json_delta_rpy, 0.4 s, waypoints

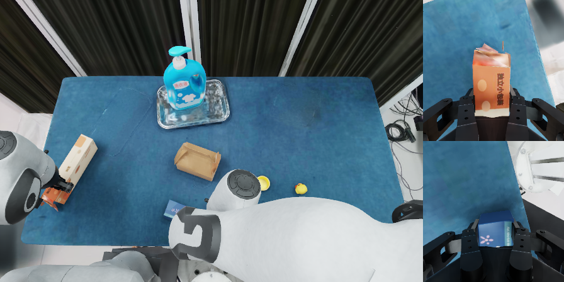R 170 30 27, -20 18 -96, -95 22 24, 40. L 229 497 74, -4 16 -99, 26 95 15, 37. Camera 117 19 863, 36 5 -93, 11 -99 -1

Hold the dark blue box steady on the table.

{"right": {"position": {"x": 0.0, "y": 0.1, "z": 0.0}, "grip": 0.00}, "left": {"position": {"x": -1.3, "y": -10.8, "z": 29.7}, "rotation": {"roll": 1.5, "pitch": 1.2, "yaw": 8.2}, "grip": 0.00}}
